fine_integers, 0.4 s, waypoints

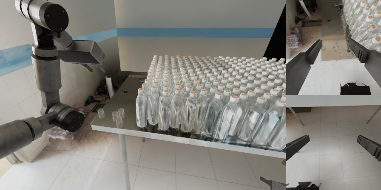R 517 -409 -4, 73 -2 -68, -3 -100 0, 92. L 645 345 336, 70 1 -72, 1 -100 0, 51. Base. Head 14 30. Camera 134 11 535, 84 21 -50, 23 -97 -1
51735,-40869,-387,28764,-406,12457,9200,64475,34495,33583,-29041,-56,-11834,5120,0,0,0,2440,5218

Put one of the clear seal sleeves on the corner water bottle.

51736,-40884,-384,28754,-418,12462,9200,64474,34494,33582,-29031,-64,-11842,5006,2011,254,-210,2418,5197
